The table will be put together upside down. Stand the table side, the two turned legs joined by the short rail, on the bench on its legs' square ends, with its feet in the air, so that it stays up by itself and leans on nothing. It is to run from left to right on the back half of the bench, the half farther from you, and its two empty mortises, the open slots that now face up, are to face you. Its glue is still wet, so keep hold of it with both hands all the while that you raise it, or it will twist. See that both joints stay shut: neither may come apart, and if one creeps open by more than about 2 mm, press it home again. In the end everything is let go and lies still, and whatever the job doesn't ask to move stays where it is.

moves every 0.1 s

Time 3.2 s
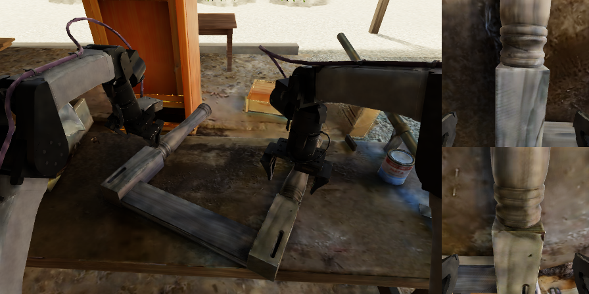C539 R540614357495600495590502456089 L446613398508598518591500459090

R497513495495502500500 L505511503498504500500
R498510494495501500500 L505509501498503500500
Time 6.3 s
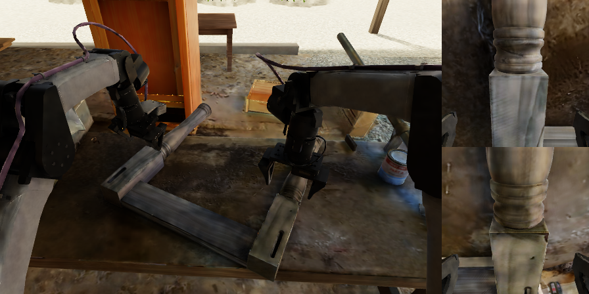C539 R539617356495599491589500455089 L447615399508598516590500456090

R500525495 L504523504
R499525497 L505527504
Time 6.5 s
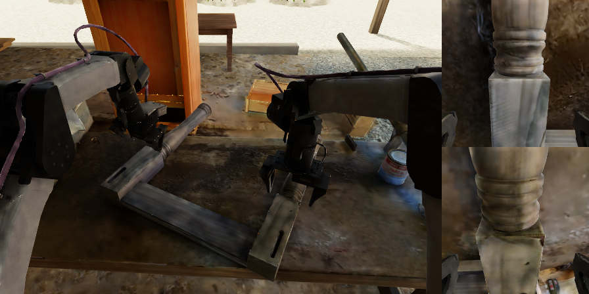C539 R540620353496599488589498455089 L448617399508598516590500456090

R496522503503501501500 L505530505499501500500
R494518508505501502500 L505527505
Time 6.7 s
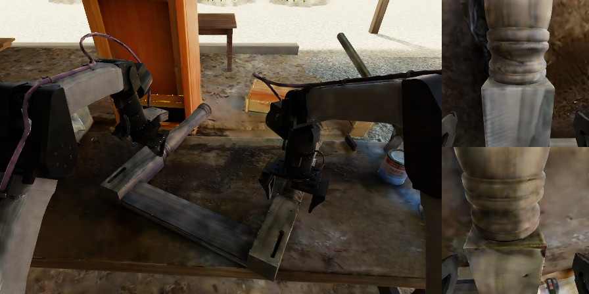C539 R540625352497599487589497455089 L448622400508599515590500456090

R495517507505501502500 L505523506
R496515507504501502500 L504519505
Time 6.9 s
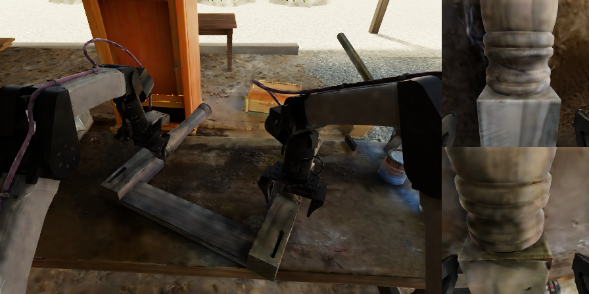C539 R539628352497599488589497455089 L448625400508599515590499456090

R496512507504501502500 L504516504
R496508508503501502500 L504513502
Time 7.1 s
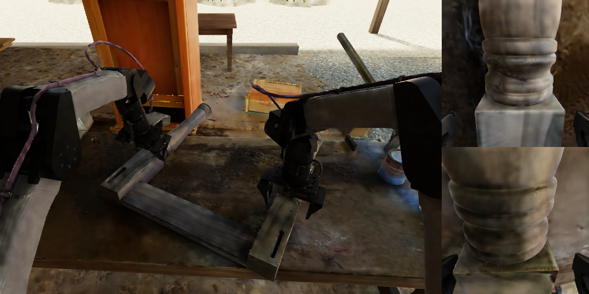C539 R539630352496599488589498454089 L449627401508598515590500456090

R496507507503500501500 L503513501
R497507506503500501500 L503514501
